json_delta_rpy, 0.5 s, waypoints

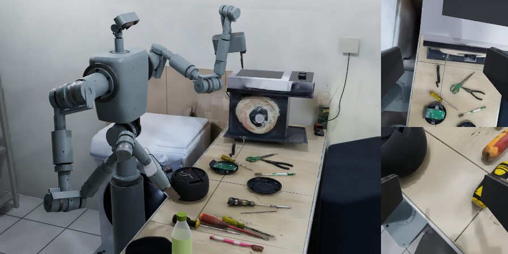R 382 -349 115, 32 47 -82, 65 -74 -17, 88. L 412 420 436, 8 38 -92, 98 14 14, 88. Camera 940 -1679 892, -32 88 -34, 94 34 0

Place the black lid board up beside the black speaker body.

{"right": {"position": {"x": -23.5, "y": 59.4, "z": -6.1}, "rotation": {"roll": 12.4, "pitch": -23.6, "yaw": 27.2}}, "left": {"position": {"x": 71.9, "y": -74.4, "z": -101.5}, "rotation": {"roll": -3.5, "pitch": 9.0, "yaw": -38.9}}}
